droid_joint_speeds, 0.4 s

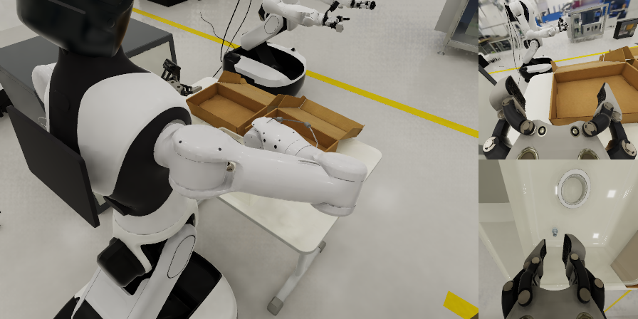R joints -18 -34 -10 -120 -30 -21 62, 298 -163 56, 0 17 -98, 100 -1 0, 29. L joints 100 -65 -91 -103 77 1 0, 529 323 187, 100 -8 5, -7 -98 -17, 126. Camera -307 -582 879, 57 44 -69, 61 -79 0

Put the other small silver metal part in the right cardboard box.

[-0.08, -0.06, -0.04, 0.08, -0.10, 0.03, -0.07, 0.76, 0.00, 0.00, 0.00, 0.00, 0.00, 0.00, 0.00, 0.00]
